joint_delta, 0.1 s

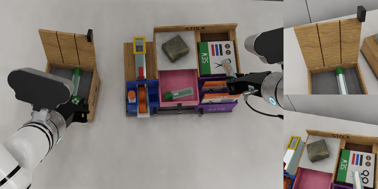R joints 50 59 -134 -105 73 54 43, 412 -168 195, 40 25 -88, 34 -93 -11, 16. L joints -22 -103 114 125 -20 -94 -36, 364 160 147, 54 -12 -84, -25 -97 -3, 22. Camera 165 10 905, 28 1 -96, 5 -100 0

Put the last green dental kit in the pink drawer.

R500500500500500500500484 L521493509505529505482499
